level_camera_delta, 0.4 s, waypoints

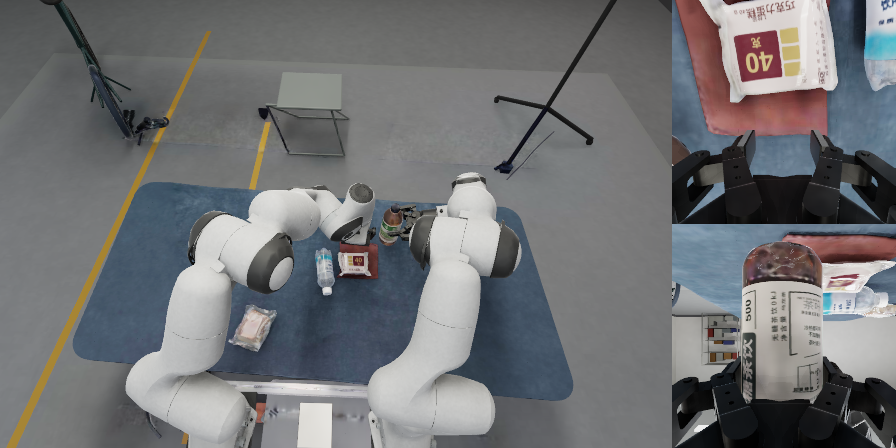R 217 1024 690, -97 25 2, -2 0 -100, 63. L 96 1100 678, 1 99 15, -100 0 10, 50. Camera 1162, 2 83 56, 100 -3 0

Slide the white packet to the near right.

R464516491500489499467 L481514482526486499501
